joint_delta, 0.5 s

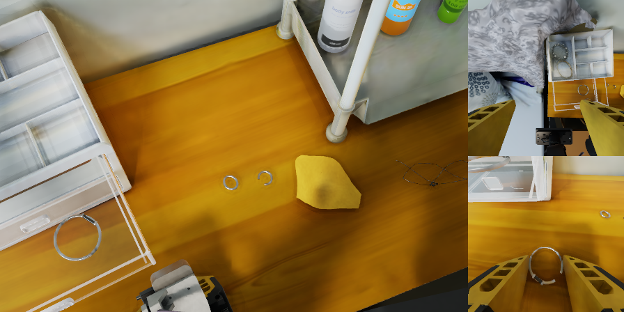R joints 79 101 34 -2 52 64, 183 24 12, 82 6 -58, 7 -100 0, 47. L joints 12 78 99 -83 7 10, 282 268 310, 47 -2 -88, -1 -100 2, 94. Camera 68 1 743, 32 -14 -94, -39 -92 0

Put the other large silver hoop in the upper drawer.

R463404379549474460496 L500500500500500500501
